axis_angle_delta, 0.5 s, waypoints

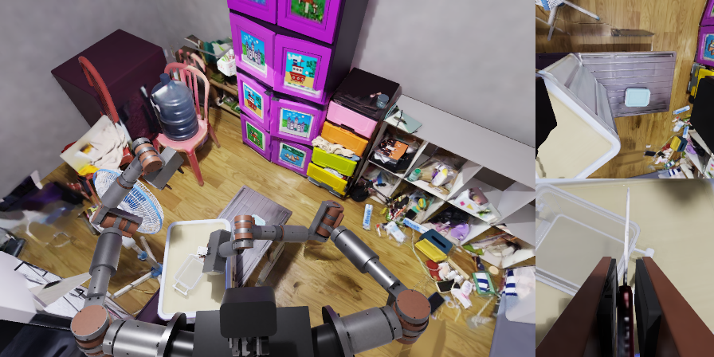R 282 189 457, 18 58 -79, 98 -17 10, 9. L 571 313 552, 20 -7 -98, 80 -57 20, 71. Camera -94 -34 1548, 54 -2 -84, -5 -100 0

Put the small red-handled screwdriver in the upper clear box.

right position: -2.2 2.5 -1.2; rotation: -0.21 -0.24 0.95 28.2; gripper: 0.0
left position: 0.0 0.0 0.0; rotation: 0.49 0.06 -0.87 0.1; gripper: 7.2
